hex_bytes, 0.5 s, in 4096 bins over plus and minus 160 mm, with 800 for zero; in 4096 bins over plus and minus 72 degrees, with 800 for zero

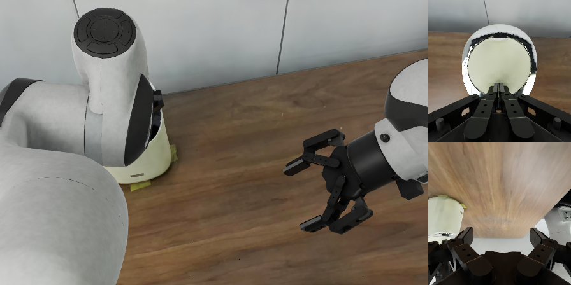R 124 825 380, -75 64 -16, 20 0 -98, 85. L -143 843 529, -7 97 25, 97 0 25, 2. Camera 1006, 0 87 50, 100 0 0

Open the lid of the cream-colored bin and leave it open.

8008008008008008000007FF803861800800800FEA
